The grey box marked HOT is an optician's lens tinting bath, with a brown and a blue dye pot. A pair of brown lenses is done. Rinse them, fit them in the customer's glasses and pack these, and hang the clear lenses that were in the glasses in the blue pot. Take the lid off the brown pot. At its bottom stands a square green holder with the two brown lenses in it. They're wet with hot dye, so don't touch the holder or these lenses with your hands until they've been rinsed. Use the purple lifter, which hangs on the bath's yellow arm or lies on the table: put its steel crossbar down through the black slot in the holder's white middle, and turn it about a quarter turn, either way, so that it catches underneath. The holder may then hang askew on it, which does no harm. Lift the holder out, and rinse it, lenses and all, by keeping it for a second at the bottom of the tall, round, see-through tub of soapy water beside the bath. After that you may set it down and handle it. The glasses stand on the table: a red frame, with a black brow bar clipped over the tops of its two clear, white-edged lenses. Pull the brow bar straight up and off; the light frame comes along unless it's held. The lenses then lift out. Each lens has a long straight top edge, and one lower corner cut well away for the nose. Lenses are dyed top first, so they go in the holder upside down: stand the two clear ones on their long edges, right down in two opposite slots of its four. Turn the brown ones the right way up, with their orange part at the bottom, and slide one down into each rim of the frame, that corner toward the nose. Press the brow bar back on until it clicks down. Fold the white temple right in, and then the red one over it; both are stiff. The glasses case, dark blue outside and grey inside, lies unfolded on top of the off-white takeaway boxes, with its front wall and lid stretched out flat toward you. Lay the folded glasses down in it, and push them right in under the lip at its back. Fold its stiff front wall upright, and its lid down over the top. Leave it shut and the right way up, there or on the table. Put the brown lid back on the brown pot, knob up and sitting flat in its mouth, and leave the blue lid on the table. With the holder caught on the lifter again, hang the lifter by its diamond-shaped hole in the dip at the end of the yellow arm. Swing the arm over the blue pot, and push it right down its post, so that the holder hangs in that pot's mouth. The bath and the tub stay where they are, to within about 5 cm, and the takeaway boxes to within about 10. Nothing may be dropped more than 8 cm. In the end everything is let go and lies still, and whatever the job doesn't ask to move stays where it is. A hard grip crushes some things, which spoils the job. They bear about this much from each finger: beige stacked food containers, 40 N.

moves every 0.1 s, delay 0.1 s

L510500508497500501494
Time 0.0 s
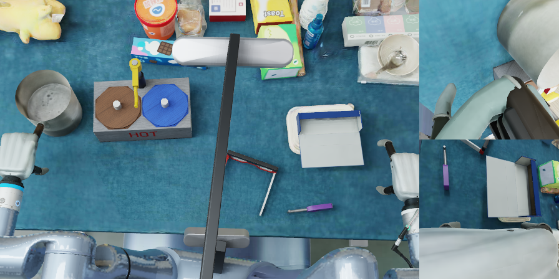C573 R603803329457584534499462593097e621726256 L399805342547583530507462592095e378726274

L519500515495500502494
L531498526493501502486
L536498530490501503489
L541497533490501503485
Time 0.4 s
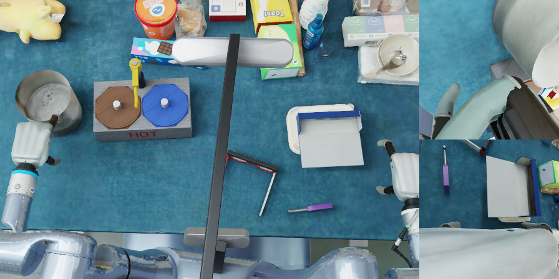C573 R603803329457584534499462593097e621726256 L410805350543588521510472596080e379723281

L539499532490501503490
L540499532489501502485
L540498532489500503490
L542498532490501503485
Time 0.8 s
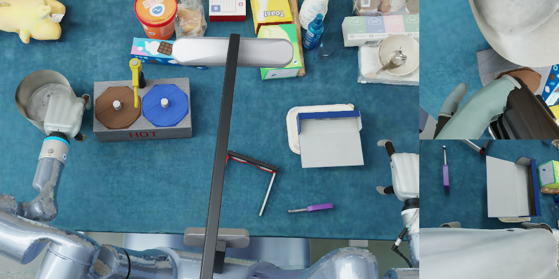C573 R603803329457584534499462593097e621726256 L426805362537593507512488599059e385719297

L543499532490501502490
L533499524492501502492
L524498516494500501500
L511500507497500500500
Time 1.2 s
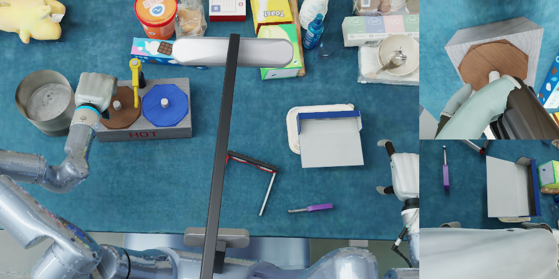C573 R603803329457584534499462593097e621726256 L439804372534594496513500599045e394715311

L505499503
hold
hold
hold
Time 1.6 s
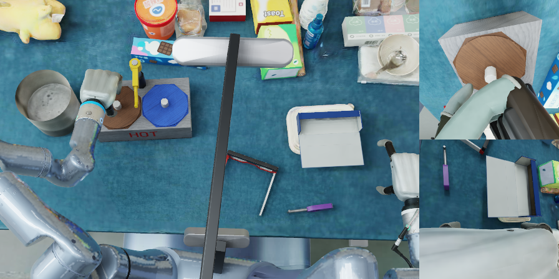C573 R603803329457584534499462593097e621726256 L440804372534594495513500599045e396715313

L500506501
L500510500
L500512499
L500507500
L500505500
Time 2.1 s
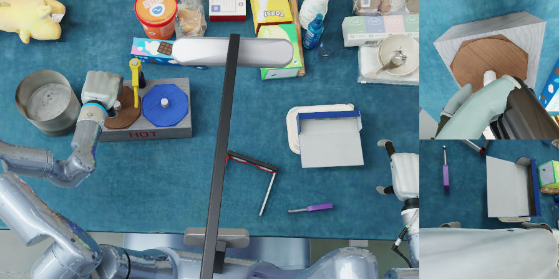C573 R603803329457584534499462593097e621726256 L440808373534594495513500599045e396718314

L499506500
L499507500
L499507499
L500507499
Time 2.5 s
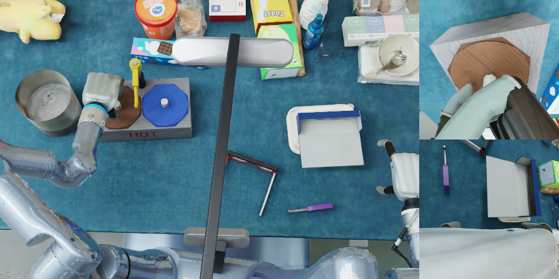C573 R603803329457584534499462593097e621726256 L440810373534594495513500599045e396720314

L499505500
L500502500
hold
L499501500500500500460
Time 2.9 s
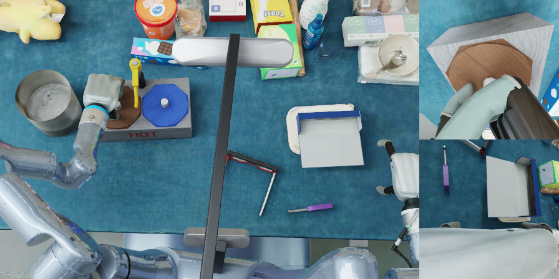C573 R603803329457584534499462593097e621726256 L440811373534594495513500599045e396721314

L499501500500500500460
L499501499500500501487
L500500500500500500487
L500500500500500500487
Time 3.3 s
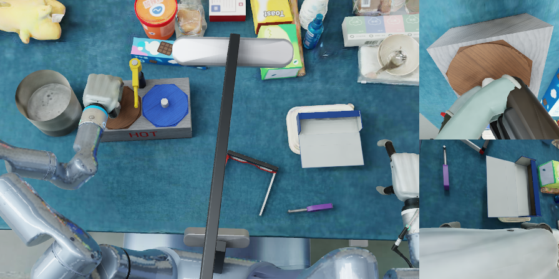C573 R603803329457584534499462593097e621726256 L440811373534594496513500599017e396721314

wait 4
L498493496
L496485492
L485486475500503500490
L475490460500505501490
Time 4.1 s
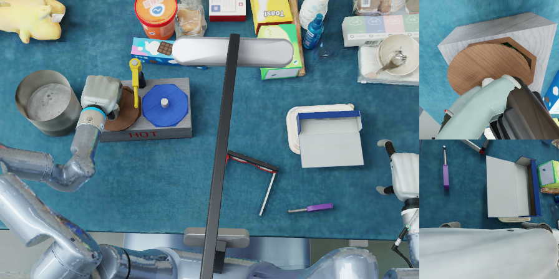C573 R603803329457584534499462593097e621726256 L438807368535594495515499599017e392717309

L465498454500509501490
L463499458501513500490
L457502457500515502490
L458503457499516503490
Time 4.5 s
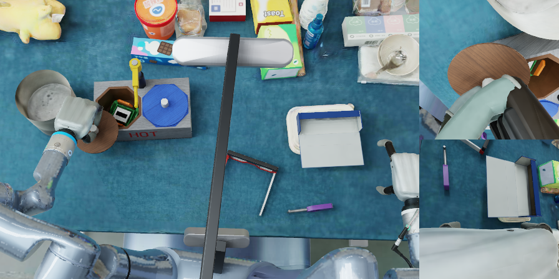C573 R603803329457584534499462593097e621726256 L424807351535593490530499595017e383710292

L459513459500516503490
L462522462500516503490
L474537472500513502490
L484547485501510501490
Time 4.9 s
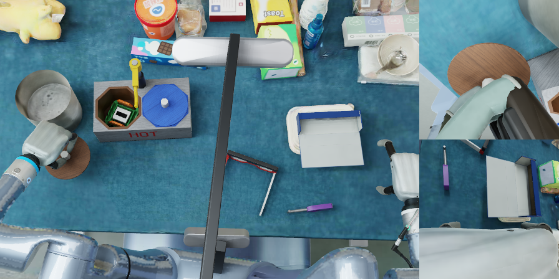C573 R603803329457584534499462593097e621726256 L407816337529594483547501588017e380711282

L494544492500507499490
L497537495500505499490
L502523500501503499490
L504515500
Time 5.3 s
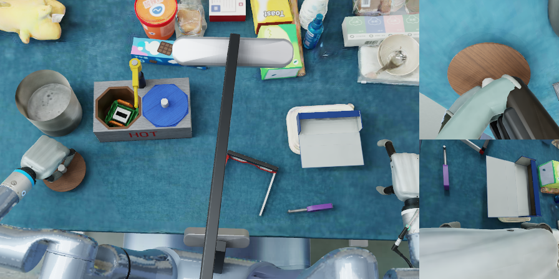C573 R603803329457584534499462593097e621726256 L404831335528594481553501585017e379725282

L503505501
L501501501
L501499501500500499529
L501499501500500500529
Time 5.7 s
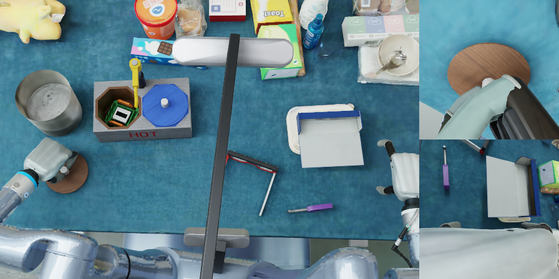C573 R603803329457584534499462593097e621726256 L404833335529594481553500585018e379728283

L502499501501500500520
L501500501500500500506
hold
hold
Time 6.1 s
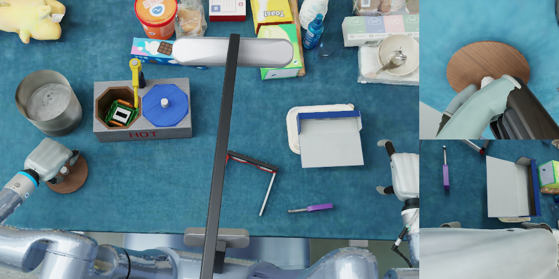C573 R603803329457584534499462593097e621726256 L405833335529594481553500585036e379727283

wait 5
L500486500
L500472500
L504459503502501502500
L511454504503502503500
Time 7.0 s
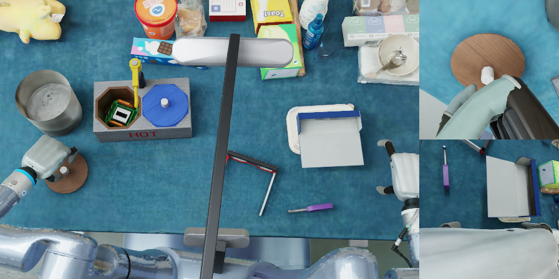C573 R603803329457584534499462593097e621726256 L406823335528594482554500584036e379720282

R490504493497499497500 L529464508509507508500
R479509487493497494500 L541478511514512514500
R467514479488496492500 L552487510514512512500
R461517475486496490500 L552490511513511512500
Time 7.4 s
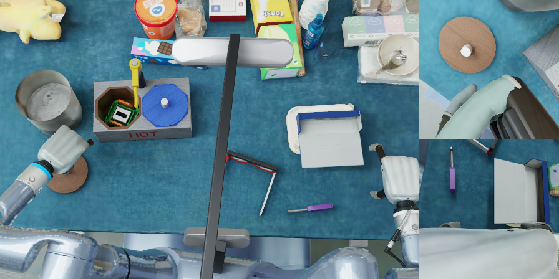C573 R596807325464590524493471595097e621725257 L421811339509600498567496574036e379714281

R456518472486495490500 L554491511513511511500
R456518472486495490500 L553491511513511511500
R456519473485496491500 L554491511513511512500
R456521474485496491500 L556491511513512511500
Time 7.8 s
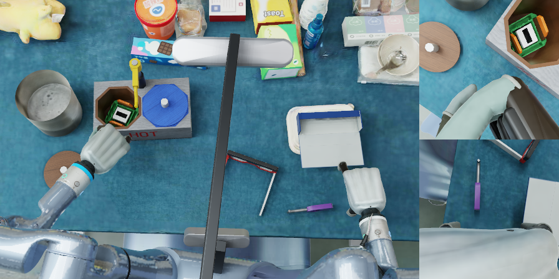C573 R579814314481598503482493598097e621729257 L442807344490597520580496560036e380725283

R471517483491498497480 L555492514513512511500
R485511493497500502480 L553492517514513512500
R498509498499500500474 L542495530509503507500
R499510499499501500484 L531498542504494502500
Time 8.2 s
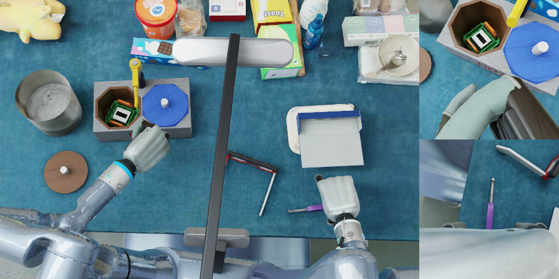C573 R571820310484598494480502598065e619737258 L464804354477588541587501548036e388741295

R500511500500500500476 L521501550501489500500
R499511500500500500484 L517502552500489499500
R499508500500500500487 L511502539500491499500
R499506500500500500494 L508501526500494500500
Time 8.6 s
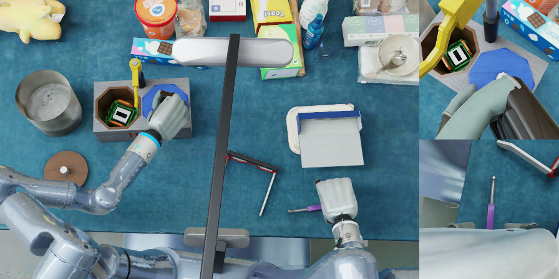C573 R571823310484598494480502598042e618739258 L469804371472588538581500559036e398748306

R500503500 L504501512
L501500504
hold
hold
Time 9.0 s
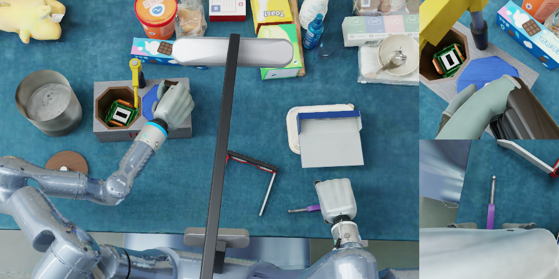C573 R571824310484599494480502598039e618741258 L471804374471588537579500561036e402749310

R500506500 L499506500
R500511500 L500511500
R499512500 L500512498
R499507500 L501507498
R499506500 L500506499
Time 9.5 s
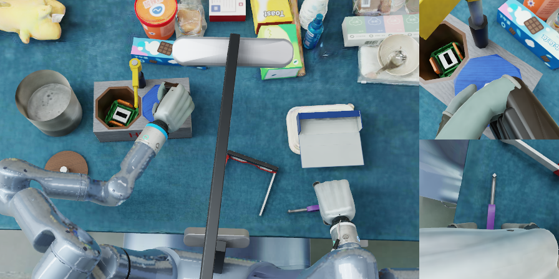C573 R571828310484599494480502598039e617743258 L470808374471588537579500561036e402751309

R500506501 L501507499
R500507500 L501508499
R500506500 L501507499
R499506500 L500507498
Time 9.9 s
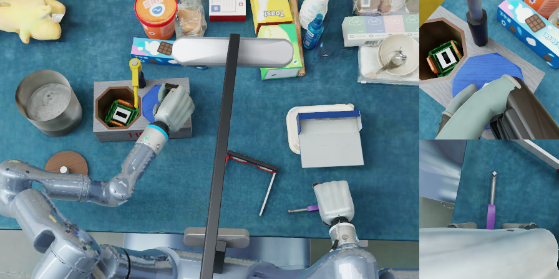C573 R572831310484599495480502598039e616744258 L470810374471588537579500561036e403752309

R499506500 L500506498
R499503500 L500504499
L500502499
R500500501500500500463 L501501499500500499461
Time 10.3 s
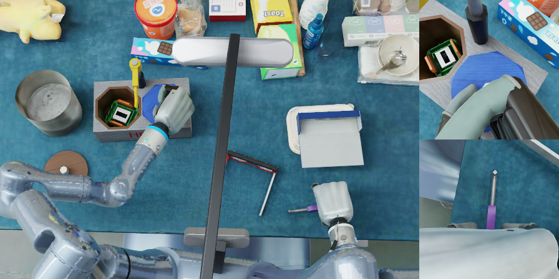C573 R571832310484599494480502598039e616745258 L470811374471588537579500561036e403753308

R500500501500500500463 L501501499500500499461
R500500500500500500491 L500502499500500500487
R500500500500500500493 L500501499500500500487
R500500500500500500493 L500501499499500500487
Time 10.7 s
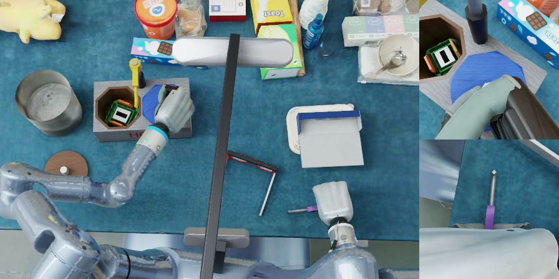C573 R571832310484599494480502598011e616745258 L471811374471588538579500561017e403753308

R500500500500500500493
hold
hold
hold
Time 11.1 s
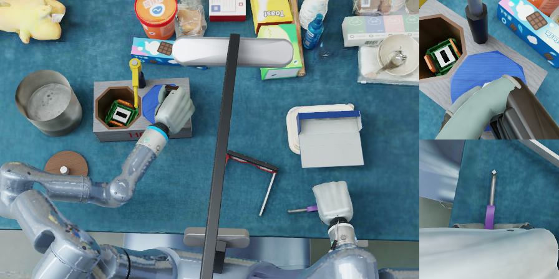C573 R571832310484599494480502598011e616744258 L470811374471588537579500561017e403752308

hold
R500489500 L501494496
R500478500 L502486492500501500490
R499472502502499499493 L506487473501504500490
R498472503503497498493 L508491455501506500490
R490472507511490494493 L492495450501508500490
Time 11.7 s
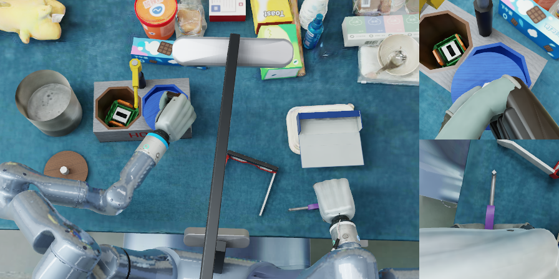C573 R570822311485599496478501598011e617741258 L472808362473589537582501557017e398750305

R485471511517485490493 L477495455502509499490
R480472511519483489493 L465496458502509501490
R480472513520482488493 L467496456502511501490
R480473513520482488493 L465503460502510501490
